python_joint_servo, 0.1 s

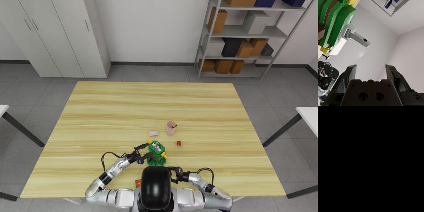R joints 3 -83 44 -28 52 -28 31, 163 -65 158, 27 95 -18, -95 29 10, 53. L joints -13 68 -19 -33 -13 -15 -12, 260 40 275, 49 -87 6, 48 33 82, 54. Camera -130 5 1116, 65 -2 -76, 0 -100 3
right.servo_j([0.055, -1.441, 0.775, -0.490, 0.909, -0.483, 0.544])
right.gripper.move(0.053)
left.servo_j([-0.233, 1.189, -0.336, -0.573, -0.227, -0.261, -0.204])
left.gripper.move(0.054)

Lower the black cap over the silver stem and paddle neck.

right.servo_j([0.103, -1.304, 0.699, -0.545, 0.960, -0.677, 0.493])
right.gripper.move(0.013)
left.servo_j([-0.327, 1.207, -0.398, -0.748, 0.031, -0.157, -0.231])
